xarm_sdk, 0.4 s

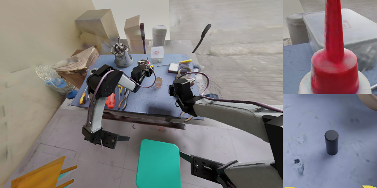R 406 -100 73, 81 9 -58, 10 -99 -1, 43. L 571 129 86, 98 -18 -7, -18 -98 0, 64. Camera 60 -2 568, 45 21 -87, 23 -97 -12
right.set_servo_cartesian([406.5, -100.0, 73.3, -179.0, -54.7, 5.0])
right.set_gripper_position(386)
left.set_servo_cartesian([571.2, 128.8, 86.2, 178.4, -86.2, -9.0])
left.set_gripper_position(575)

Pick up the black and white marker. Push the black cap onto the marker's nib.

right.set_servo_cartesian([411.6, -89.9, 71.3, -180.0, -54.8, -6.3])
right.set_gripper_position(393)
left.set_servo_cartesian([526.7, 140.4, 96.7, 153.3, -81.6, 20.0])
left.set_gripper_position(322)
